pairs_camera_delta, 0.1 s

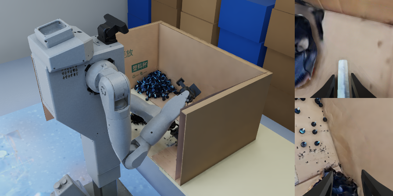R 269 -29 1821, 31 -5 95, 71 -65 -26, 40. L 267 302 1844, 68 71 18, -52 64 -57, 23. Camera 1305, 0 -83 -56

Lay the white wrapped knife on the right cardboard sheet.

R: position x=+0 y=+0 z=+0 grip=+1 | L: position x=-3 y=-9 z=-5 rotation rx=+0.1 ry=-0.2 rz=+0.5 grip=+1
